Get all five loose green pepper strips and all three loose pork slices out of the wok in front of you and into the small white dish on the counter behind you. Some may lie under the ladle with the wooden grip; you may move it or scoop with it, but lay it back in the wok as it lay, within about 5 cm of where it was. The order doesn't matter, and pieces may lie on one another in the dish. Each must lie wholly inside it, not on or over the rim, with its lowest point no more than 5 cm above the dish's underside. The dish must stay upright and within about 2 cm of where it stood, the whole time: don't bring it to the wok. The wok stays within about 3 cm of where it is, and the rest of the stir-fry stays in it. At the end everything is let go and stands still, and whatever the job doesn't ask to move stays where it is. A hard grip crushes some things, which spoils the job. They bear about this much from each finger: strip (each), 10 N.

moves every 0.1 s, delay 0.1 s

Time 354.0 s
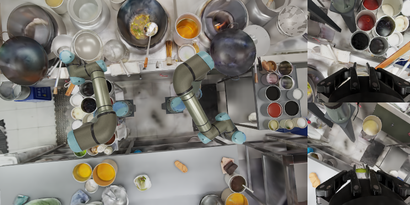C587 R630779199500600500587500550037 L389779330500600502406501466036

R434501422501516500500 L554502578501516501500
R430500425501515500500 L555502577501514501500
R428500426500515500500 L556502577501514501500
R425501429500514500500 L556503576501514500500
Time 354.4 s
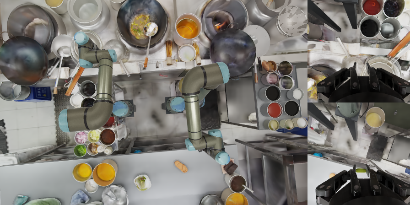C587 R602779168500600500596500528037 L412779362500600504401500487036

R424502431500514500500 L557504575501514500500
R422502433500513500500 L557505575501513500500
R421502434500513500500 L559506574502513501500
R420503435500512500500 L559507574502513501500
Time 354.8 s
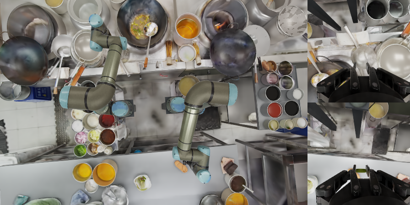C587 R573779143500600499599500512037 L433780389500600506400500505036

R419505435500512500500 L559508574503514501500
R419507436499512501500 L558510574503513500500
R419508437499512501500 L559512573504513501500
R418511438498512501500 L559515572504513501500
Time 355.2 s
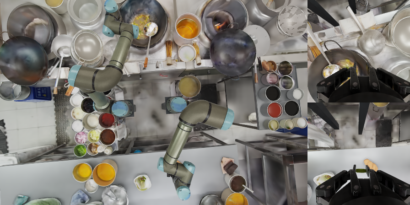C587 R543780120499600498600501496037 L455782416501599510402499521036

R418513439498512500500 L559516573505513501500
R418517440496512500500 L558521572506513500500
R418520440496511500500 L559525571507512500500
R422528443494511501500 L556533566508512500500
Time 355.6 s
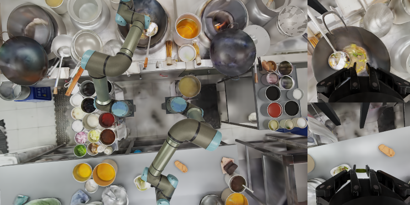C587 R513785098498600493598501481037 L478789442503598518407496537036

R425532446493511501500 L552537563510512500500
R441537459491509502500 L540540549511510500500
R454537468491507502500 L530540537511507499500
R476530483494504501500 L516530519507504499500
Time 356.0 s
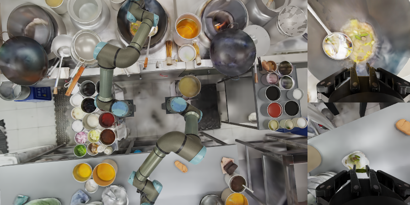C587 R490796082494598483595501470037 L494801461507595531412491547036

R486522490497503500500 L509523510504503499500
R496510497 L502512502
R498506498 L501508500
R500504500 L500504499
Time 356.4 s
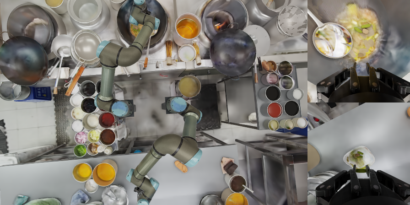C587 R486801080493598480595500468037 L496806464509594534413490549036

R500503500 L500504499
R500503500 L500503500
R500503500
R500502500
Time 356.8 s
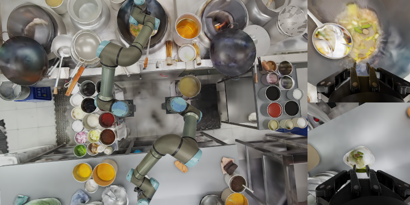C587 R486802080494598480595500468037 L496807464509594534413490549036

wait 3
R500502500 L500501500500499501500
R500504500501500500500 L499503500499499501500
R500511500505500498500 L499508501496499503500
R500517501509500497500 L499512501493500504500
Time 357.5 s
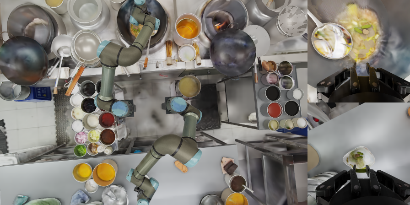C587 R486803080494598482595500468037 L496808464507594532413490549036

R501525501511500497500 L498518501491499505500
R501529501511500497500 L499521501490499506500
R501532501509500498500 L499524502490499506500
R501532500507500498500 L499525503490499506500
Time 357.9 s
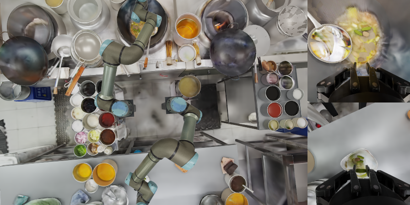C587 R486812080498600494595500467037 L496814464501598522413490549036

R501533501504500499500 L498528502492499504500
R500532500 L498527503494499503500
R500528500 L498525502497500502500
R501526501 L498522503
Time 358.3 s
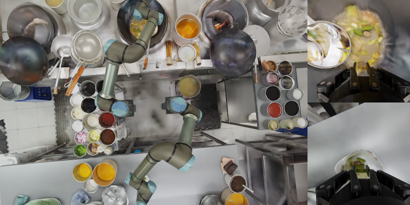C587 R486825080500600499595500467037 L496825465495599512414490549036

R501518501 L498515502
R501512501 L499510501
R500505501501500500509 L499503501
R500503501501500500509 L498503501
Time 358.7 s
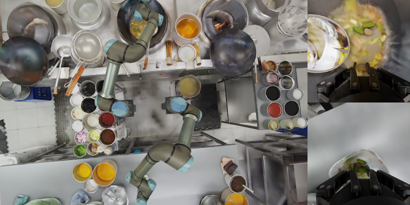C587 R486829080500600499594500467037 L495829466495599512414489549036

R501501501501500500509 L498502500500500500464
L498501501500500500464
R501497500 L498501500500500500465
R500493500 L498501499500500500478
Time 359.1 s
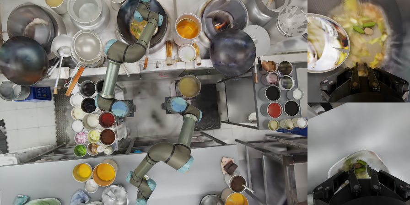C587 R486830080500600500594500467046 L496829466495599512414490550022

R500480500 L498496499500499500478
R500467499 L498491498500499500478
R503450501499497500500 L496475495500497499490
R506442503499495500500 L495460493500495499490
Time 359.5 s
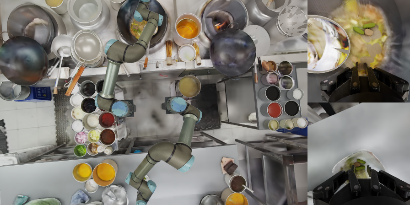C587 R487823081500600501595500467046 L495828465495599512413490549022

R514438508499489500500 L488445486500490497490
R519441512499486500500 L484439482499486496490
R522453514500484500500 L482441481499484495490
R520462514500486500500 L484450484499485496490
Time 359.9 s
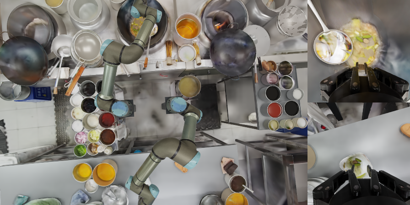C587 R492803084500600500598500481046 L491809460497599511408493537022

R514477510500490500500 L488468489500490497490
R509484507499493501500 L492479493500494498490
R504493502 L496491497
R502496501 L498494499
